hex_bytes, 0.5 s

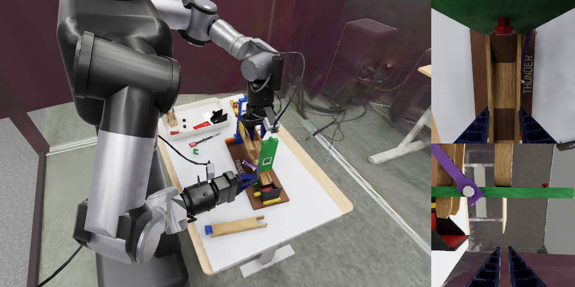R 125 662 480, 86 9 50, 7 -100 6, 12. L 151 656 651, 5 98 -19, -96 -1 -28, 34. Camera 821, 0 72 69, 100 0 0

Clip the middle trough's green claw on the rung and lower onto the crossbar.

800800800800800800E2C7F47F98468048A781CFFF
